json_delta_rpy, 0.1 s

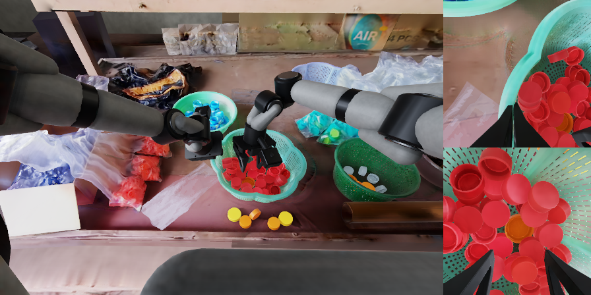R 461 -18 71, -24 3 -97, -33 94 11, 48. L 501 87 86, 46 -31 -83, -11 -95 30, 1. Base. Camera 62 58 565, 69 1 -72, 2 -100 0

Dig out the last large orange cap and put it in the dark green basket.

{"right": {"position": {"x": 0.7, "y": -0.3, "z": -1.7}, "rotation": {"roll": -0.4, "pitch": -0.2, "yaw": -1.6}, "grip": 0.55}, "left": {"grip": 0.00}}
